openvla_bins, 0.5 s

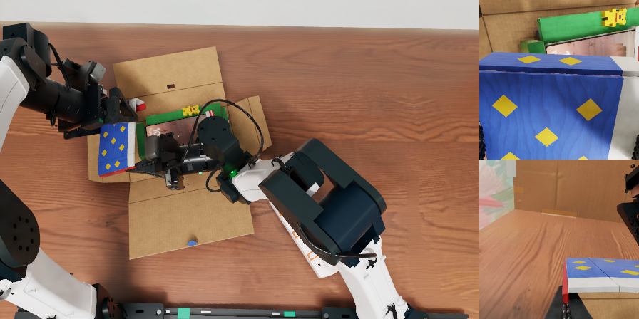R -203 19 650, -99 15 -2, -15 -96 22, 3. L -250 -74 674, 44 18 88, 89 -21 -41, 92. Camera 750, -1 -39 -92

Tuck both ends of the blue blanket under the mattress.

126 128 129 152 122 118 0 129 129 127 127 131 128 190
